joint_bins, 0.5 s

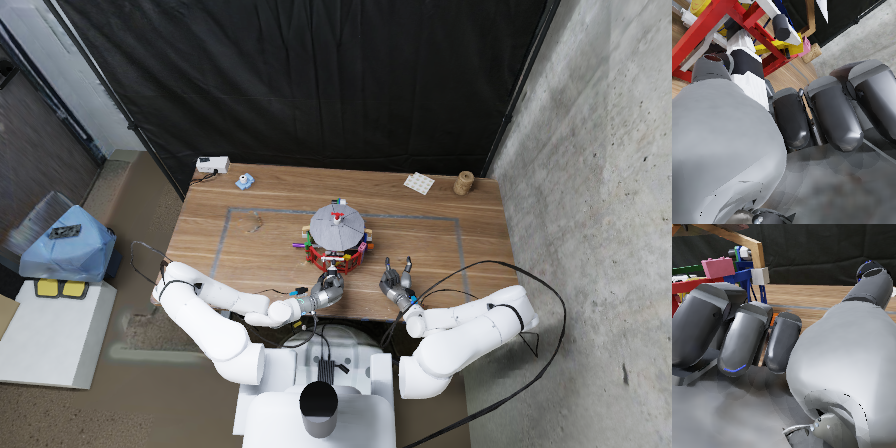R joints 33 -62 -157 -121 -159 14 55, 483 -224 122, 88 12 45, -24 -72 65, 83, tips -84 -117 230, -81 -216 229, -31 -138 134, -12 -143 127, 7 -146 125. L joints -26 54 144 -129 135 20 -32, 406 23 121, 98 -2 -18, -1 -100 2, 34, tips -53 149 220, -54 195 221, -18 147 127, 0 153 117, 17 159 112. Camera -125 -11 1378, 51 2 -86, 5 -100 1

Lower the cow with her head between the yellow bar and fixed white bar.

128 128 128 128 128 128 128 226 128 128 128 128 128 128 128 128 128 128 128 128 128 128 128 134 126 127 134 131 130 125 0 128 128 128 128 128 128 128 128 128 128 128 128 128 128 128
